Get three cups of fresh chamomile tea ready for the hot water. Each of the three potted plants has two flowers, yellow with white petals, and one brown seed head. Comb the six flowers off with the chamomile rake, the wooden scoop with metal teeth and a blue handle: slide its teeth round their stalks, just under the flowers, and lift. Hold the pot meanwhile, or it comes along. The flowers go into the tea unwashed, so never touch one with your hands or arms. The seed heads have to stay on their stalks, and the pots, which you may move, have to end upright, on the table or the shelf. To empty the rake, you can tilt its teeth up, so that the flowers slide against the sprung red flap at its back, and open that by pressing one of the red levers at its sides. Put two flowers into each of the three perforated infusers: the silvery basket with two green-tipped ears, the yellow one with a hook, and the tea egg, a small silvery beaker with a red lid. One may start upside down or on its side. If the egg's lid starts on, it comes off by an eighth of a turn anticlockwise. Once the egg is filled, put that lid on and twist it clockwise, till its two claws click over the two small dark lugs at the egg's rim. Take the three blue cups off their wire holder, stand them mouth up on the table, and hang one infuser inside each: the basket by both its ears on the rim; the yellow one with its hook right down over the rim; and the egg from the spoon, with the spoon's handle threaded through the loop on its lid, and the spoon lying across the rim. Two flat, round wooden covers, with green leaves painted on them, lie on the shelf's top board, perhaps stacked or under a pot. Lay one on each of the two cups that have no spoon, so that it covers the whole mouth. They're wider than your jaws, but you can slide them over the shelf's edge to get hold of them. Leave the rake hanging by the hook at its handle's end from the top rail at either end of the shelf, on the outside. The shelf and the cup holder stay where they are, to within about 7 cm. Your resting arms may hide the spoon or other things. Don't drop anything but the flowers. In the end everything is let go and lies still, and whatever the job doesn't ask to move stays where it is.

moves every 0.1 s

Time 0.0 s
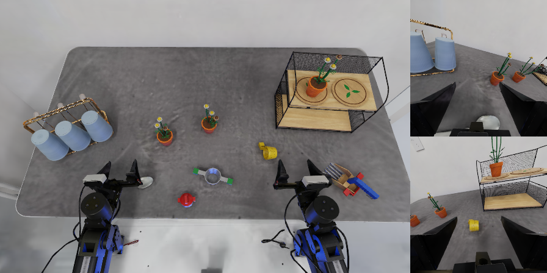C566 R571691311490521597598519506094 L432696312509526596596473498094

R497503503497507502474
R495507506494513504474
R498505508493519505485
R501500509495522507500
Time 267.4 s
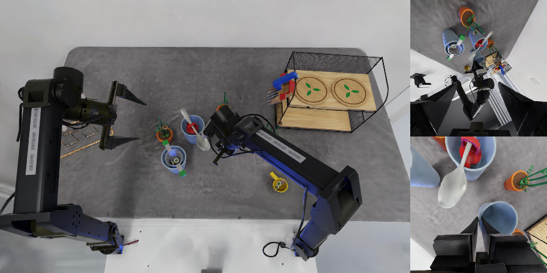C566 R517700328487596525561488579003 L458649324576564513522456587090

R499510499
R500500500
R500500500500500500497
hold
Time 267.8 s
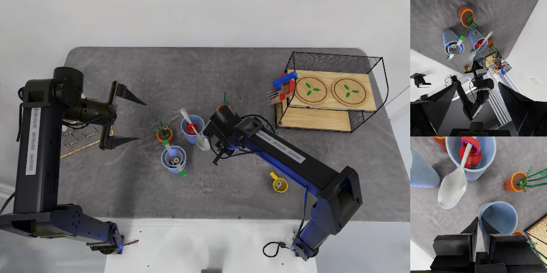C566 R517700328487596526560487579003 L458649324576564513522456587090

hold
R500502499
R500502499500500500527
R500502499500500500527
R500500500500500500519
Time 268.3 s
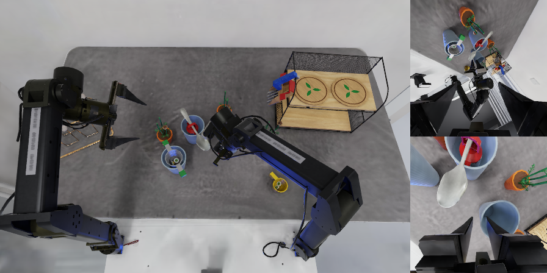C566 R517701328488596525560487579027 L458649324576564513522456587090

R499499501
R499499501
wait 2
R503482495
R506466490
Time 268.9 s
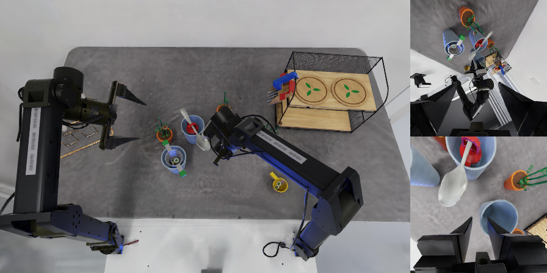C566 R518698327488596525561487578028 L458649324576564513522456587090

R518467483499502501508
R528480479498503501508
R529491479497503500505
R530497481497503500500
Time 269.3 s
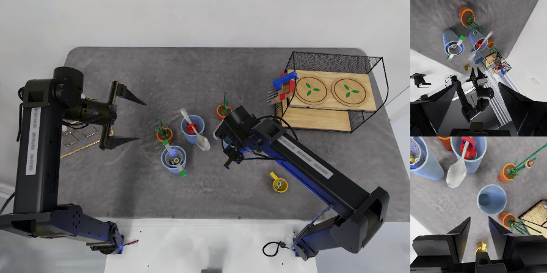C566 R526690321487596526564488576036 L458649324576564513522456587090

R532500480497503501500
R532502480497502501500
R531505480498502501500
R531508480498502502500
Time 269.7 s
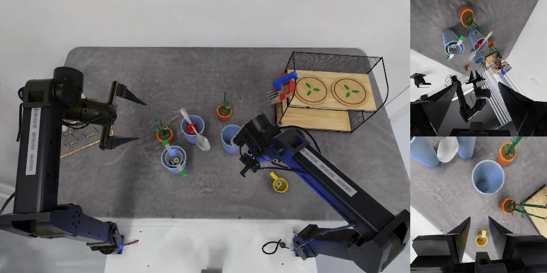C566 R539691314487596523568491573036 L458649324576564513522456587090

R530509481498502502500
R529511483498502502500
R528514484498502502500
R526514485498502502500
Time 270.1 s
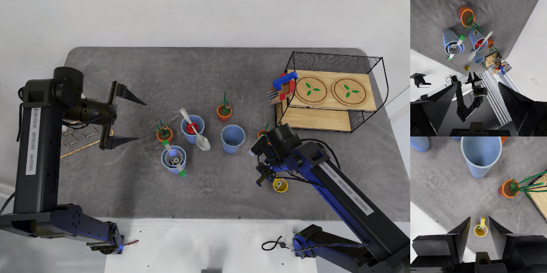C566 R550696307486597521571495570036 L458649324576564513522456587090

R515508490
R510509494499501502500
R509511495499501502500
R510512495499502502500
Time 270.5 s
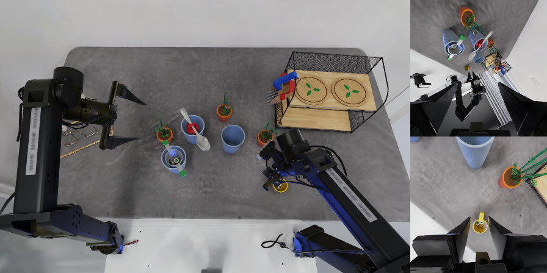C566 R555700305486597520574497568036 L458649324576564513522456587090

R507509496
R506507496499501502500
R505506497
R504505497499500502500
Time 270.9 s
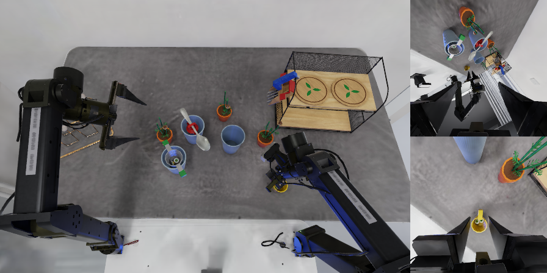C566 R558703304485597519575499566036 L458649324576564513522456587090

R504505497500500502500
R504505496500501501500
R503505497
R501502498
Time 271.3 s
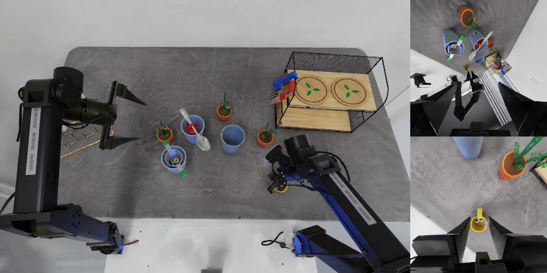C566 R559705303484597519576500565036 L458649324576564513522456587090

hold
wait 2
R498509501500501501500
R497516503500502501500
R497518504500503501500
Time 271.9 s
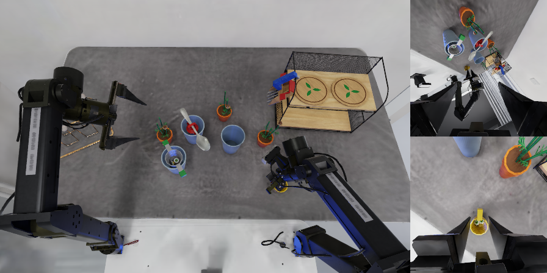C566 R559709303484597518577500564036 L458649324576564513522456587090

R496514505501503501500
R497510504
R498508503
R499508503
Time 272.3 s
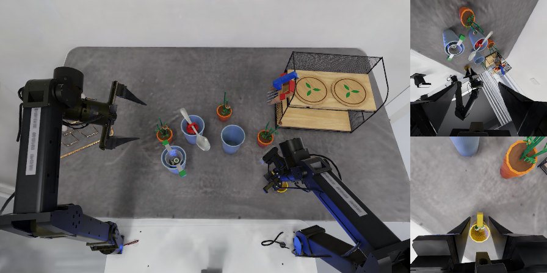C566 R558713305484597519578501562036 L458649324576564513522456587090

R499508502
R499507502
R498507502
R499506502
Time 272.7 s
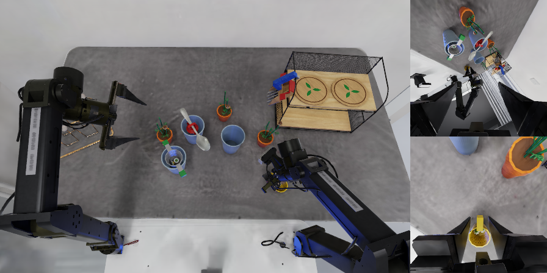C566 R558715305484597519578501562036 L458649324576564513522456587090

R500503501
hold
hold
hold
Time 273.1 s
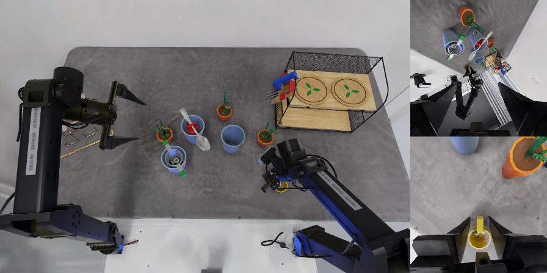C566 R558716306484597520578501562036 L458649324576564513522456587090

R501501499500501499464
R500500500500501499464
R500500500500501500478
R500500500500500500488
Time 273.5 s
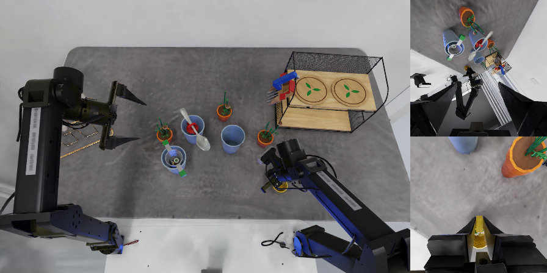C566 R558716305485597520579500561013 L458649324576564513522456587090

R499500500500500500488
R500500500500500500488
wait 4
R497484503
R494468507500499500490
R484460518500497500490
R477462524499495500490
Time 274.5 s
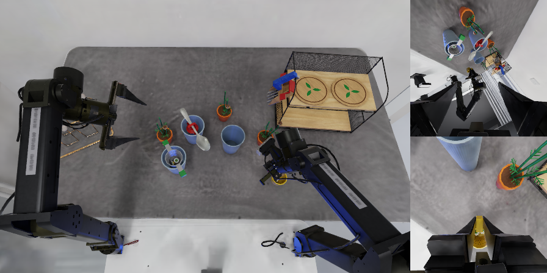C566 R554705311484596520577500563013 L458649324576564513522456587090

R473465528498494499490
R473464528498494499490
R473465529498494499490
R472466528498494499490
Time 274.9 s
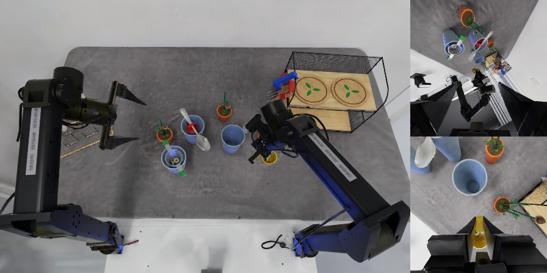C566 R542690324482597519572500569013 L458649324576564513522456587090

R473474524498495499490
R475481520498496499490
R477485518498496499490
R474490518499496499490
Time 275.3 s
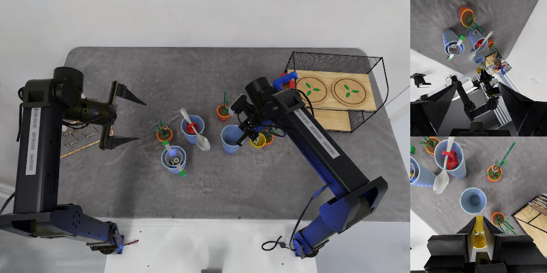C566 R532682334481597518568500573013 L458649324576564513522456587090

R471496517499497499490
R472500516498497499490
R483501510
R486503507
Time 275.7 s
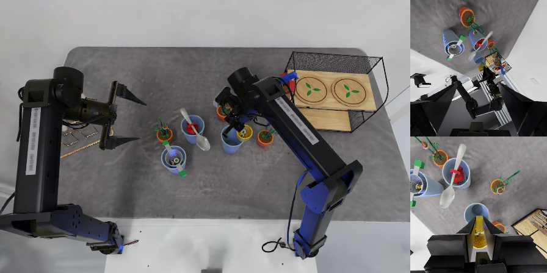C566 R522681340480597516565501576013 L458649324576564513522456587090

R486503507
R486505508499500499490
R487505505
R490504504
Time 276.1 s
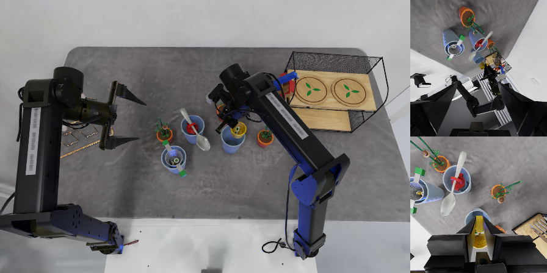C566 R518682343480597516565501576013 L458649324576564513522456587090

R492504503500499499490
R494503503
R493503504
R493503503
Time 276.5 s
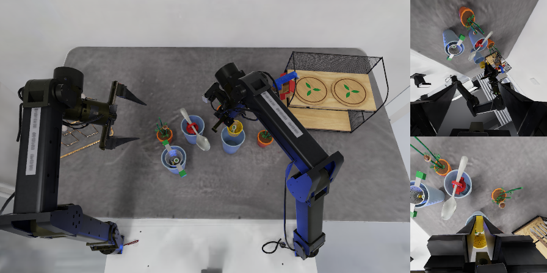C566 R515683344480597516564500576013 L458649324576564513522456587090

R494504502
R497504501
R499503501
R500502500
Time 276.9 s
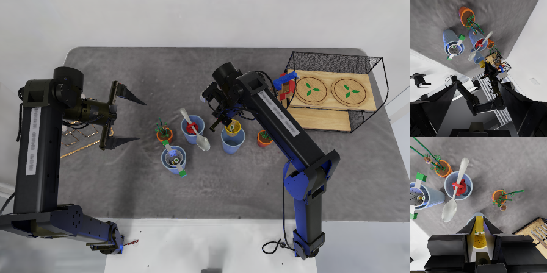C566 R514683345480597516564500577013 L458649324576564513522456587090

R500502500
R500503500
R500503500
R500502500
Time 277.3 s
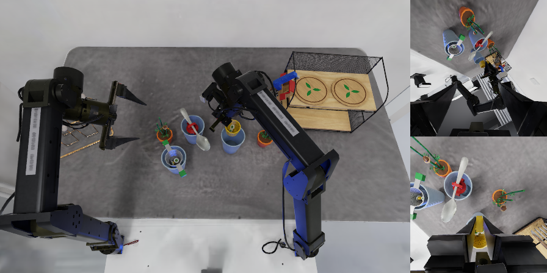C566 R514683345481597516564500576013 L458649324576564513522456587090

hold
hold
hold
R498507500499499499490
R497513500498499498490
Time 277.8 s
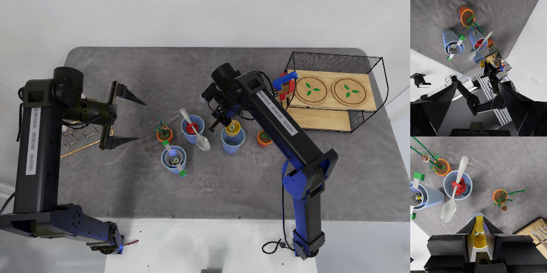C566 R514685345482597515564501577013 L458649324576564513522456587090

R496518500498499498490
R497519501
R498513501
R499510502
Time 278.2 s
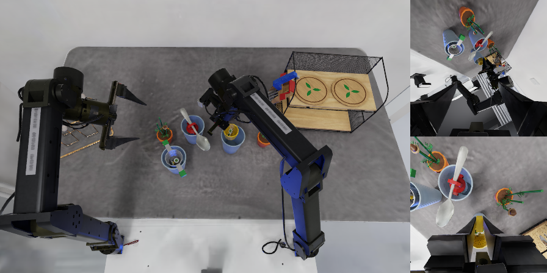C566 R513691344483598513564501577013 L458649324576564513522456587090

R499509502
R499508502
R499506502
R499503501
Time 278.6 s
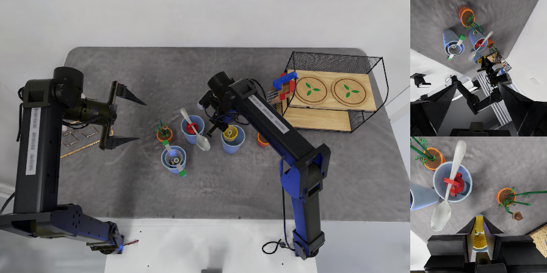C566 R512695345484598512564501577013 L458649324576564513522456587090

R499503501
R499504502
R498505502
R499503502
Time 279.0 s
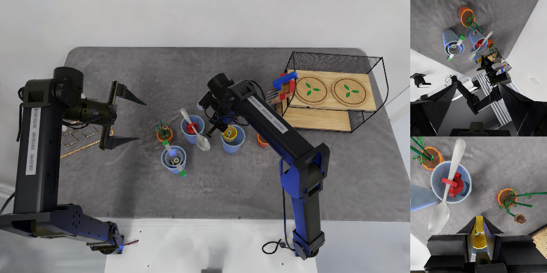C566 R512696345483598513564501577013 L458649324576564513522456587090

hold
hold
hold
R500504500
R500506500
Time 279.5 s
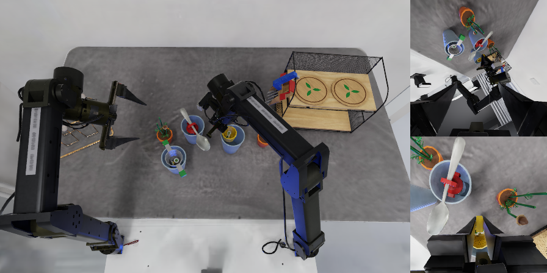C566 R512697345483598513564501577013 L458649324576564513522456587090

R500505500
R499504501
R499505501
R500504501
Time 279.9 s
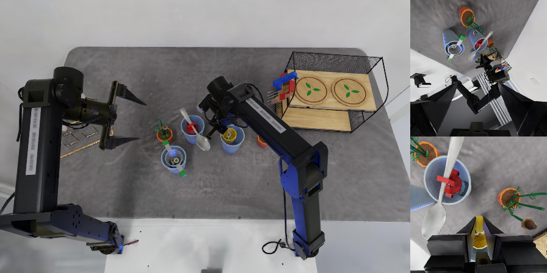C566 R512700345483598513564501577013 L458649324576564513522456587090

R500504501
R500504501
R500504500
R500500500
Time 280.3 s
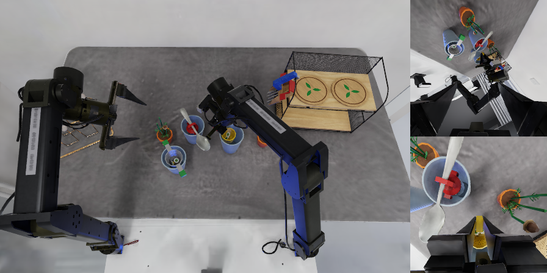C566 R512701346482597514564500577013 L458649324576564513522456587090

R500500500
hold
hold
hold
hold
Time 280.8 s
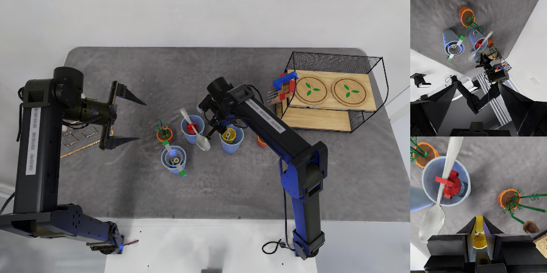C566 R512701346483598514564500577013 L458649324576564513522456587090

R500500500500500500517 L495502498502501507500
R500500500501500500517 L490503496505503514500
R504486497501500500513 L486505493506504517500
R508472495502500500500 L485506490506505517500
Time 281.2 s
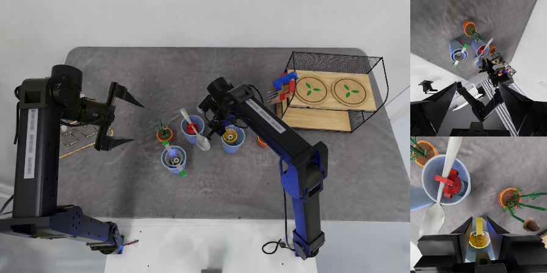C566 R512699345483598513564500577028 L455650323565574515532456584090

R508469496 L488505492505504513500
R517473496508498497532 L486506490505504514500
R528479494513495493532 L483507488506504516500
R523484497512496494519 L487506489504504512500
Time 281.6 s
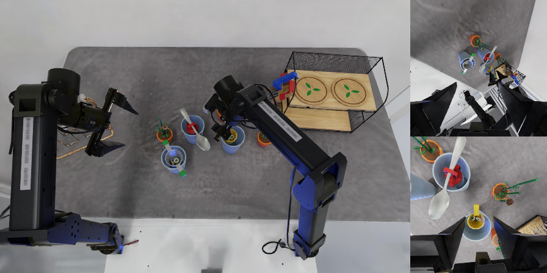C566 R519689342487597522561490579058 L450652319552583517543456579090

R522485501514496494500 L484508488505504513500
R528488499516495493500 L479511484506505516500
R535483499519494491500 L473512481508505519500
R534479501521494492500 L472512481508506519500
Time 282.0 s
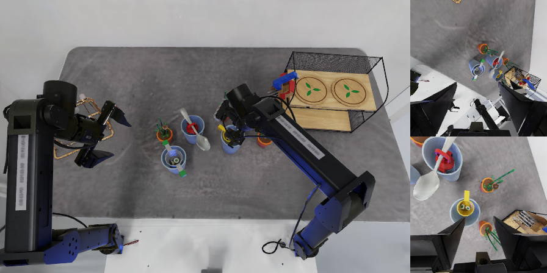C566 R530685340494592539554470579059 L443656312537590521555460573090

R534481501521494491500 L468512481508506520500
R534482500521494491500 L466510481508506520500
R521486502514496495500 L477506488506504513500
R519486502513496495500 L477505489506504512500
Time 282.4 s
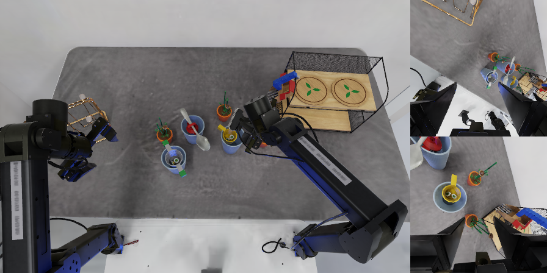C566 R541680339499583557545450574059 L433659306520594526567467567090

R524487500515496494500 L471506486507504514500
R522487500513497495500 L475505489505503513500
R520485502514497495500 L474503489505504513500
R523487500515495494500 L469505487506505514500
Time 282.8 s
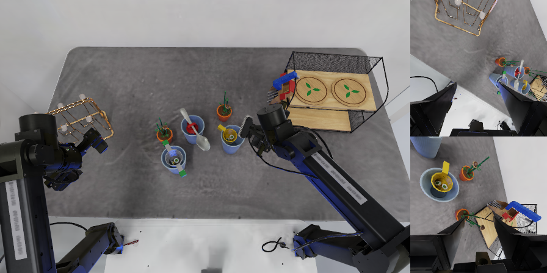C566 R549677338502573568537436567059 L423661300507595532573473563090

R522487500514496494500 L471504487505504514500
R522487503515496495500 L472502487506505514500
R524490503515496494500 L468502487506505514500
R522490502514496495500 L470501487506505514500
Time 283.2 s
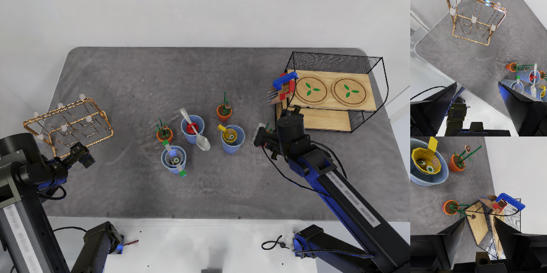C566 R559675338505561579528423558059 L412663294493592538578482559090

R521491504515495495500 L470502488506506514500
R523494505516494494500 L468501487506507514500
R522494505514495495500 L471500489506507513500
R522495507515495495500 L471500489506508514500
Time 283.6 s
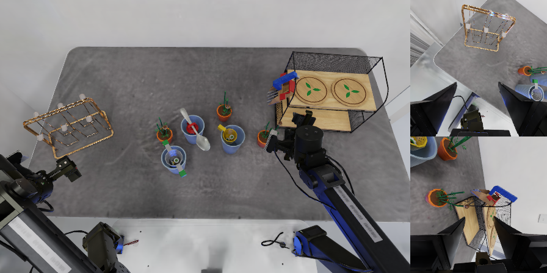C566 R569675339506549587520414547059 L400664288480588543582491556090

R524499509516494494500 L468500488507508515500
R522500508515495494500 L471500490506507515500
R522501510516494494500 L485498497504507510500
R523503512517494495500 L496496502502505505500
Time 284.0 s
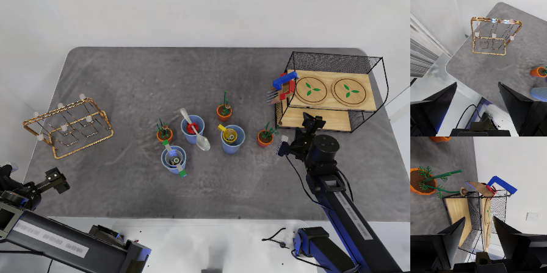C566 R579680341504535594511407534059 L392665284472583548586500551090

R523505512516494494500 L499497503502503502500
R512496508512495496500 L499497503
R509495506511496497500 L500498503
R510498506510497497500 L500498502
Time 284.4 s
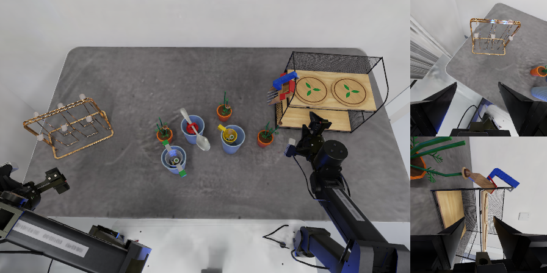C566 R585683345502524597506403524059 L392664285472583549587500550090

R511502505508498497500 L500498502
R508497504508498497500
R506497503507498498500
R506497502506498498500
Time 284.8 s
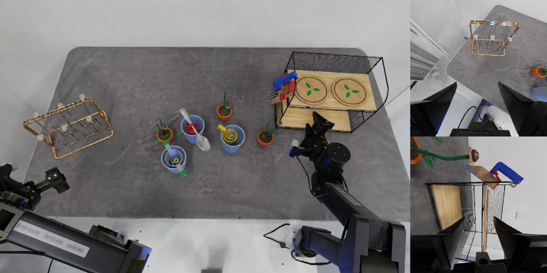C566 R589685347501518598503402518059 L392664285471582550587500550090

R505498501506498498500
R505498501506498498500
R505498501505498498500
R504497501505499499500
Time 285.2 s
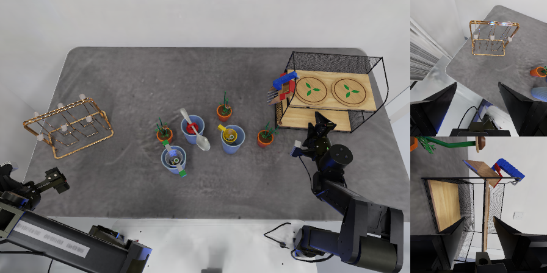C566 R592687348500514599500401514059 L392664285471582550587500550090

R501496500503499499500
R499496499
R499496498
R499497498
R499497499
R499497499
R499497499
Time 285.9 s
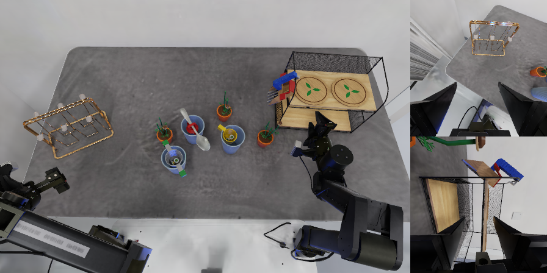C566 R592686348499513599500401513059 L392664285471582550587500550090

R500498499
hold
hold
hold
R500500513
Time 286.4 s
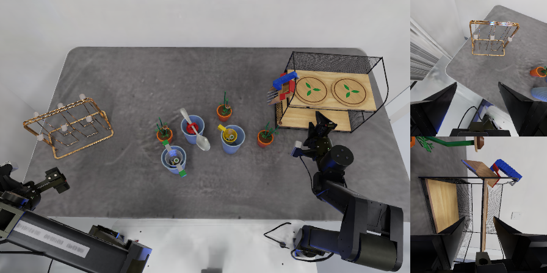C566 R592686348499512599500401512059 L392664285471582550587500550090

R500500525
R500498533
R501498534
R501499534
